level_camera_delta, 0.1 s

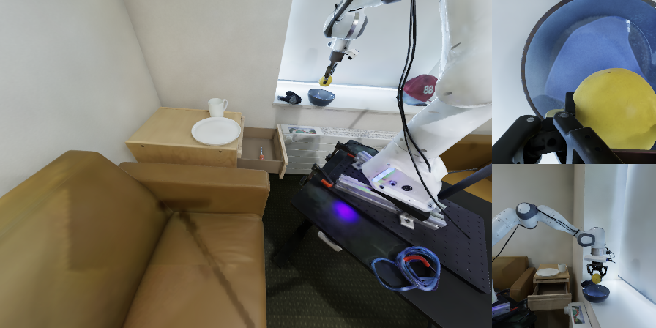R 542 294 1066, 0 100 0, -59 0 -80, 61. Camera 674, 4 72 70, 100 -6 0

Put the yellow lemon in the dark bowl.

R499545506500500500460
